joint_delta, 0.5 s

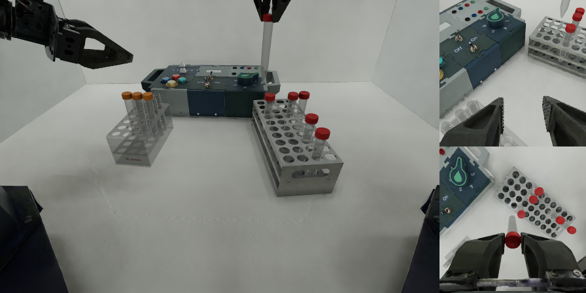R joints 34 9 0 -2 82 84, 330 -74 263, -1 0 -100, -76 -65 1, 19. L joints 9 -21 67 90 -53 -47, 268 175 218, 53 -72 -44, -81 -58 -3, 31. Camera -117 8 313, 80 2 -60, 1 -100 -2

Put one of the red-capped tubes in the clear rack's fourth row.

R590543437501513589487 L336403544405629439501
